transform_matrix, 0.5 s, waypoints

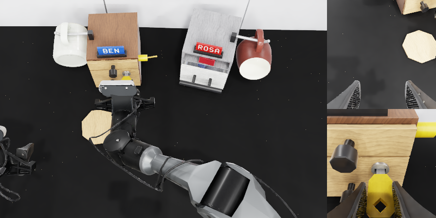R 439 76 87, 91 2 -41, 2 -100 0, 26. L 248 292 184, 64 -13 -76, -22 -98 -1, 49. Camera 22 -14 884, 40 -1 -92, -2 -100 0
right matrix: 0.405 0.022 0.914 0.439 0.010 -1.000 0.019 0.076 0.914 0.002 -0.405 0.087; gripper: 0.026
left matrix: 0.738 -0.221 0.638 0.248 -0.176 -0.975 -0.134 0.292 0.652 -0.013 -0.758 0.184; gripper: 0.049

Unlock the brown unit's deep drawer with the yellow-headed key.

right matrix: 0.407 0.034 0.913 0.445 -0.211 -0.969 0.130 0.076 0.889 -0.245 -0.387 0.087; gripper: 0.020
left matrix: 0.738 -0.219 0.638 0.247 -0.174 -0.976 -0.134 0.291 0.652 -0.012 -0.758 0.183; gripper: 0.048
